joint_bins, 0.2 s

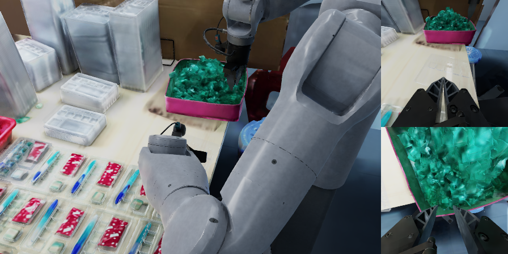R joints -45 -18 20 -115 144 44 -69, 309 -263 93, 0 0 -100, -2 -100 0, 32. L joints 71 -35 -29 -105 -31 16 -21, 326 38 45, 26 -72 -64, -94 -34 0, 0. Camera -28 677 759, 35 -68 -65, -88 -47 2

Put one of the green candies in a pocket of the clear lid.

124 125 125 133 117 126 136 101 128 126 129 132 130 126 128 0
